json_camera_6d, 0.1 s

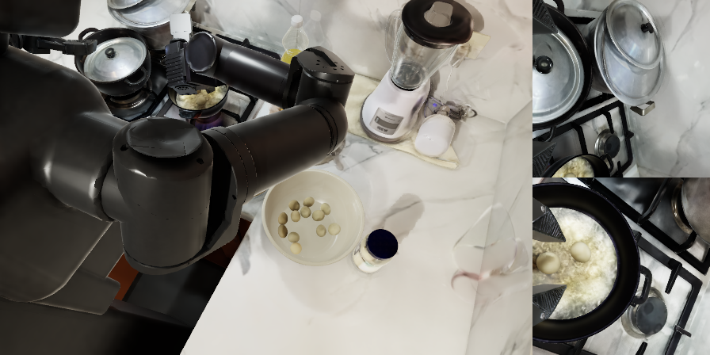R -190 -248 957, -4 -4 100, 100 -8 3, 45. L -456 -363 872, 51 -32 80, 78 57 -27, 103. Camera 870, -1 -44 -90
{"right": {"position": [-0.190, -0.248, 0.957], "rotation": [-0.080, -0.996, -0.045, 0.996, -0.082, 0.033], "gripper": 0.045}, "left": {"position": [-0.456, -0.363, 0.872], "rotation": [0.373, -0.757, -0.537, 0.775, 0.572, -0.267], "gripper": 0.103}}

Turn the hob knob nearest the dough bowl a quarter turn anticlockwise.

{"right": {"position": [-0.190, -0.257, 0.946], "rotation": [-0.090, -0.996, -0.026, 0.995, -0.090, 0.036], "gripper": 0.046}, "left": {"position": [-0.456, -0.363, 0.872], "rotation": [0.373, -0.757, -0.537, 0.775, 0.572, -0.267], "gripper": 0.103}}
